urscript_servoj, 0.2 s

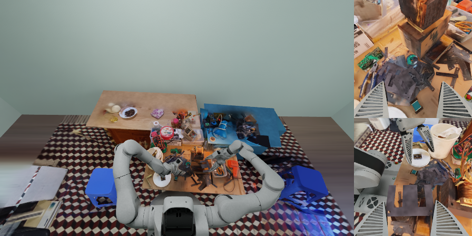R joints 69 -82 -140 -97 36 9 71, 396 -273 284, -11 56 -82, 99 15 -3, 100. L joints -67 19 149 -132 -124 -7 34, 408 -34 195, 36 -35 -86, -74 -67 -4, 113. Camera -69 18 1460, 65 -2 -76, -1 -100 2
servoj([1.2003, -1.4303, -2.4428, -1.6885, 0.6242, 0.1507, 1.2448]) # right
rq_move(42) # right
servoj([-1.1658, 0.3232, 2.5980, -2.3092, -2.1567, -0.1237, 0.5862]) # left
rq_move(15) # left

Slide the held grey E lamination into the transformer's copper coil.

servoj([1.2164, -1.3820, -2.4952, -1.5855, 0.6670, 0.2149, 1.2562]) # right
rq_move(50) # right
servoj([-1.0690, 0.3045, 2.5619, -2.2907, -2.1962, -0.1899, 0.6946]) # left
rq_move(13) # left
